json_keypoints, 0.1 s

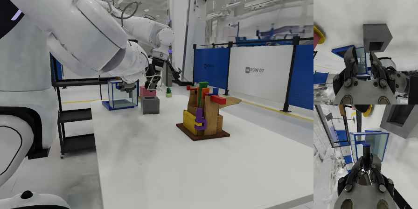R 344 145 124, 9 88 -47, 7 -47 -88, 19. L 469 181 102, -27 -3 -96, -12 -99 7, 34. Camera 161 -746 267, 33 91 -24, 94 -34 0
{"right": {"points": [332.7, 39.9, 180.3, 342.2, 154.7, 141.5, 344.9, 136.0, 106.9]}, "left": {"points": [501.5, 184.8, 217.6, 465.5, 154.5, 104.1, 471.7, 207.7, 100.6]}}

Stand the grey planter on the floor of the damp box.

{"right": {"points": [333.8, 38.0, 176.8, 344.9, 147.5, 127.9, 346.2, 137.8, 110.5]}, "left": {"points": [502.4, 169.9, 217.9, 466.7, 140.7, 103.9, 473.4, 193.7, 100.8]}}
